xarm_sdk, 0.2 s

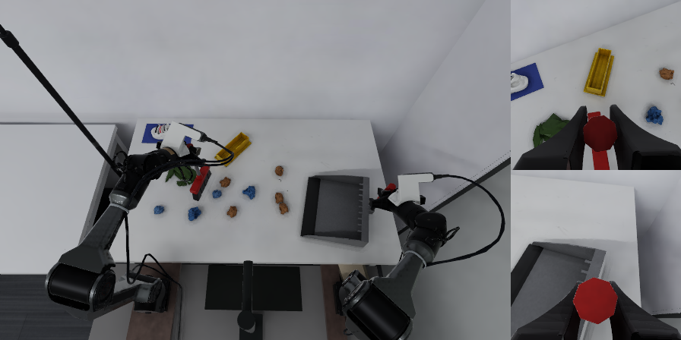R 263 -386 198, 74 4 -67, 7 -100 2, 20. L 361 179 256, 67 -30 -68, -41 -91 0, 19. Camera -107 -11 957, 50 1 -87, 2 -100 0
right.set_servo_cartesian([262.6, -386.1, 197.9, 178.6, -47.9, 5.3])
right.set_gripper_position(190)
left.set_servo_cartesian([361.1, 178.6, 256.2, 180.0, -47.0, -24.2])
left.set_gripper_position(187)

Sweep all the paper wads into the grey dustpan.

right.set_servo_cartesian([264.0, -376.8, 195.8, 184.3, -48.5, 1.6])
right.set_gripper_position(0)
left.set_servo_cartesian([368.8, 181.5, 252.7, 180.2, -47.1, -23.2])
left.set_gripper_position(0)
